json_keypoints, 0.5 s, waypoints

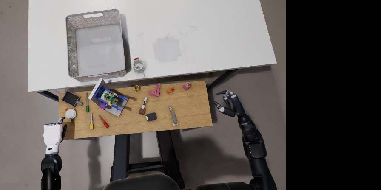R 338 -361 190, 28 90 32, 85 -39 35, 27, tips -55 89 160, -59 137 172, -48 91 112, -66 101 104, -85 106 97. L 369 348 35, 62 -20 -75, 75 -12 65, 36, tips -5 91 163, -6 152 170, 13 109 112, 26 107 111, 47 108 113. Camera 208 -24 1061, 22 -3 -97, -16 -99 -1
{"right": {"points": [304.3, -469.0, 151.5, 317.9, -351.3, 181.9, 358.4, -369.8, 198.4], "thumb": [-54.6, 89.2, 159.9], "index": [-59.0, 136.9, 172.0], "middle": [-48.0, 90.7, 112.0], "ring": [-65.8, 100.6, 103.9], "little": [-84.5, 105.7, 96.6]}, "left": {"points": [293.7, 372.4, 125.2, 389.6, 344.7, 52.9, 347.5, 351.3, 16.3], "thumb": [-4.8, 91.0, 163.1], "index": [-5.8, 152.0, 170.1], "middle": [12.7, 109.1, 112.4], "ring": [26.4, 106.5, 111.1], "little": [46.8, 108.4, 113.3]}}

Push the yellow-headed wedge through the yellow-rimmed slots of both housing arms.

{"right": {"points": [299.6, -471.3, 146.7, 311.4, -352.4, 176.0, 357.1, -373.4, 194.0], "thumb": [-54.5, 89.6, 159.7], "index": [-59.0, 136.3, 171.8], "middle": [-48.0, 90.7, 111.9]}, "left": {"points": [290.5, 342.2, 117.0, 391.3, 329.0, 47.9, 356.1, 350.0, 13.4], "thumb": [-4.7, 91.3, 163.0], "index": [-5.8, 152.2, 170.1]}}
